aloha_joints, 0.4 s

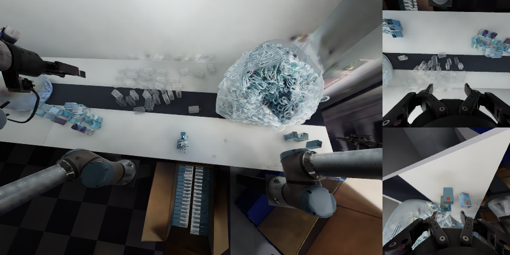R joints 8 -78 114 -76 -69 -162, 267 -719 782, 27 76 -59, -94 33 0, 67. L joints 73 -125 111 -103 -82 -16, 379 534 1087, 48 -1 -88, -1 100 -2, 88. Camera 82 12 1432, 31 8 -95, 10 -99 -5
[1.271, -2.186, 1.938, -1.796, -1.439, -0.271, 1.00, 0.135, -1.358, 1.993, -1.327, -1.196, -2.836, 0.76]

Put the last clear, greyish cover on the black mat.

[1.271, -2.186, 1.938, -1.796, -1.439, -0.271, 1.00, 0.158, -1.589, 1.911, -1.267, -1.261, -2.729, 0.76]
